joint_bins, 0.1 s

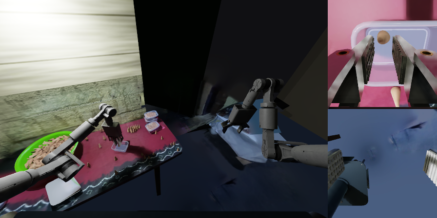R joints -59 79 119 -106 19 139 -2, 513 -415 198, 3 -1 -100, 0 -100 1, 81. L joints 41 92 -76 -68 -27 106 -28, 541 329 38, -1 0 -100, -13 -99 0, 21. Torso joints 77. Base. Camera 54 1 728, 79 0 -61, 0 -100 0

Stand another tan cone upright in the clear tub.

128 128 128 128 128 128 128 255 126 127 126 122 126 136 126 75 128 128 128 128
